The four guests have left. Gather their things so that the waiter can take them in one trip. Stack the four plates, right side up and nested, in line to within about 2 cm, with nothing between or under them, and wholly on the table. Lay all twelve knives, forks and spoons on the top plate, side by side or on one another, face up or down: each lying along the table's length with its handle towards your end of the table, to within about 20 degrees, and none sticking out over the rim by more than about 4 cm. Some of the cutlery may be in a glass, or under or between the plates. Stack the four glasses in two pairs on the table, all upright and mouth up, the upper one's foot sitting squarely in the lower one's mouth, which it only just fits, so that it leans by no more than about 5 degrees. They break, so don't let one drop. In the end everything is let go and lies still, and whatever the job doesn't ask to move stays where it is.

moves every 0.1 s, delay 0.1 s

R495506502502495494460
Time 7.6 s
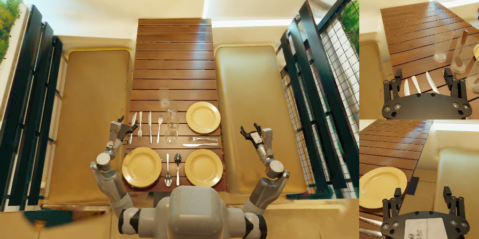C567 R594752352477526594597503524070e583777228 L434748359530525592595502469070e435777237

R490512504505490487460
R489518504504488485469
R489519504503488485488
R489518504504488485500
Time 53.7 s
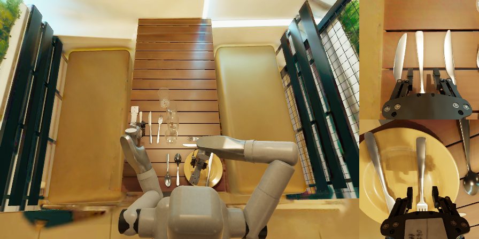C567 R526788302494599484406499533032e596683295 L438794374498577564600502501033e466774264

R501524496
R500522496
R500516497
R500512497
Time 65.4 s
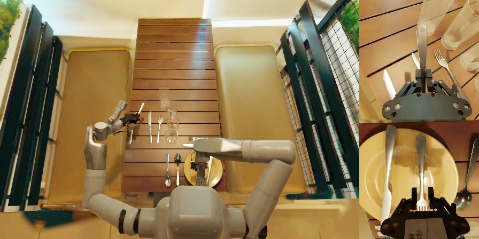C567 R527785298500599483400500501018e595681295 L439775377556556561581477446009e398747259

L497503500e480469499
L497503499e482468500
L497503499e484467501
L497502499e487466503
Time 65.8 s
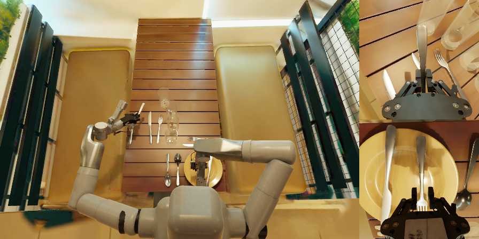C567 R527785298500599483400500501018e595681295 L440775377556556561581477446009e391735259

L496502500e489466505
L496501500e491465506
L496501500e494464507
L496500501e496464509
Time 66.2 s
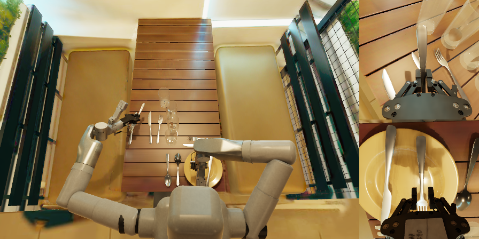C567 R527785298500599483400500501018e595681295 L439776377556557560581477446009e387721261

L497499501e499465510
L496498501e501470509
L496498501
L499498502
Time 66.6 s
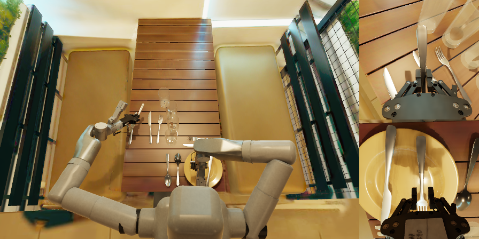C567 R527785298500599483400500501018e595681295 L438776377555557561582478446009e386710264

hold
hold
hold
hold
R503501508501492501511 L505495489502506501492
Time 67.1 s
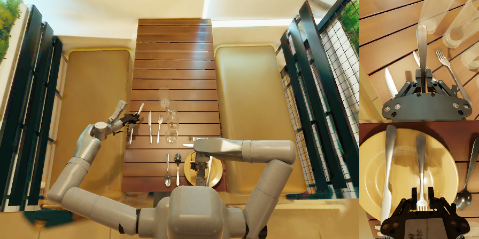C567 R527785298500599483400500501018e595681295 L439776377555557561581478446009e386709264

R507502516501484501511 L509490478504513502492
R508503520501482501507 L511489471504517502492
R508504520502482502500 L511491469505518503492
R508504519502482502500e499501501 L512491469505518503492
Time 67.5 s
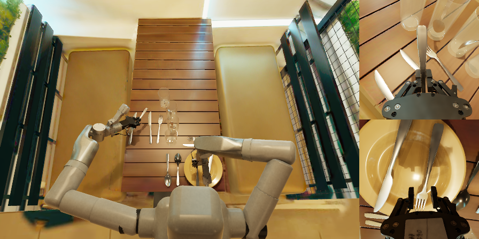C567 R530786305502599486404498473028e595682296 L443772366566556550567486427009e385708260

R508503519501482502500e500503501 L513491468505518502492
R509503521502482501500 L515492469505518502492
R507503520502482501500 L515494469505518502492
R507503519501482502500 L518494470505518502492
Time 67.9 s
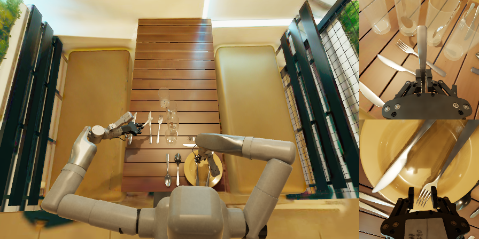C567 R534787313504599489415498447028e596685296 L450769353576556535545494411009e384708257

R506503519501482502500 L519496470505518503492
R507503519501483502500 L521496471506519503492
R506503519501483503500 L522496472505519502492
R506504519501483503500 L524497472505519502492
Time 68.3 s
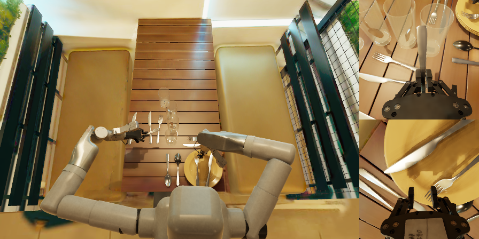C567 R538788322505600493434498425028e598690297 L458767341580557518519503402009e384707257

R505504517500482503500e489479501 L526498473505519503492
R510502521502479500500e489479501 L526498474505519503492
R512501524502478500500e493486500 L527498474506520502492
R512502523502478501500 L527499475506520502492
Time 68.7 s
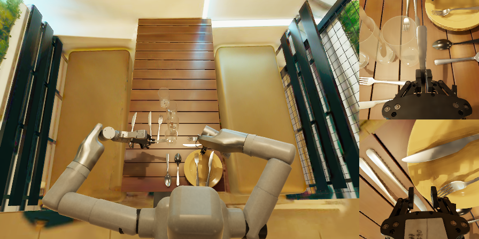C567 R539790329503600495455497411028e597688297 L468767330580560500491511401009e385707261

R512502523502478501500 L527499475505519503492
R511503521502479501500e486479500 L527498475505519503492
R510503521502481501500e488484500 L527498475505520502492
R509508516502481500500 L527499476506520502492
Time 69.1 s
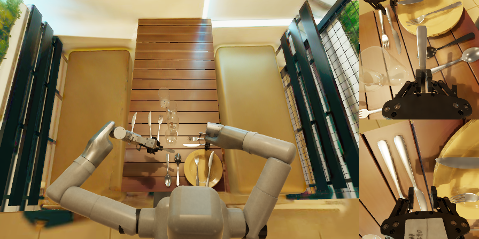C567 R543792337500600498486498401028e594684297 L479768320575564482464517408009e388706268

R506514510502482501500 L528501476506519503492
R502510503501490500500 L529502477505520503492
R501504501e508512501 L529503477505520503492e518490529
Re510513500 L529505479506520503492e521488530
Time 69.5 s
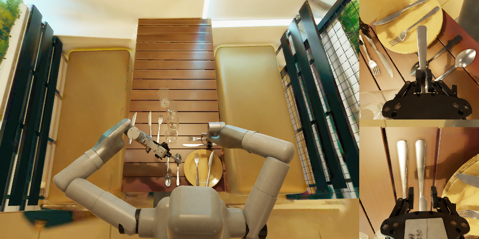C567 R545795340501600501502501400028e593684297 L490769312565569468439522423009e394704278

R498501499 L528508480506520503492
L529510482505519503492
L530511483505519503492
L530513486505520502492
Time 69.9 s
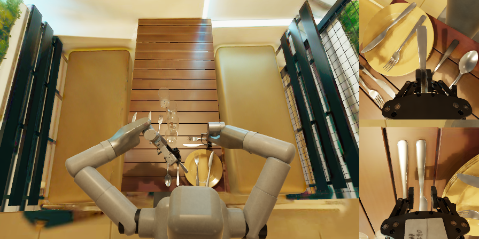C567 R545795340500600500501500400028e595687297 L502773304551575457420524445009e405701291

Re505507500 L530514488505520502492e543491532
Re505507500 L529516489505519503492e547489530
R498501499 L528518490506519504492
L528519491505519503492
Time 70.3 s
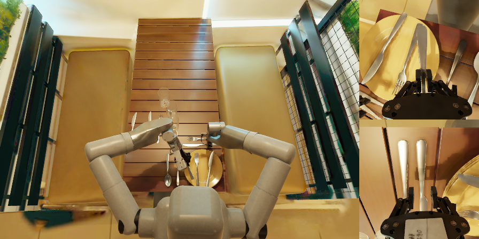C567 R545795340500600500501500400028e596688297 L514779300535580451407524472009e422700303

L528520490505519503492
L523523492505517503492e549498514
L519525492504516502492e546498510
L507525498502509502492
